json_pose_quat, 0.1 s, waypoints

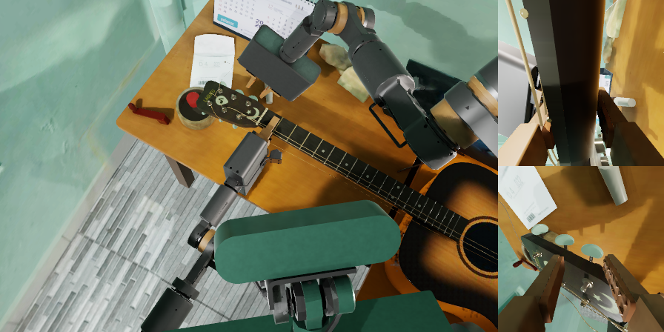R 586 -31 110, 2 38 -93, -62 -72 -31, 28. L 501 -53 100, 75 -66 0, -2 -2 -100, 22. Camera 127 55 1089, 28 -4 -96, -15 -99 0
{"right": {"position": [0.586, -0.031, 0.110], "rotation": [0.186, -0.925, 0.326, 0.052], "gripper": 0.028}, "left": {"position": [0.501, -0.053, 0.100], "rotation": [0.280, -0.301, 0.641, -0.648], "gripper": 0.022}}

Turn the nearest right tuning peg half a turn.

{"right": {"position": [0.588, -0.028, 0.100], "rotation": [0.185, -0.927, 0.324, 0.050]}, "left": {"rotation": [0.278, -0.302, 0.638, -0.651], "gripper": 0.017}}
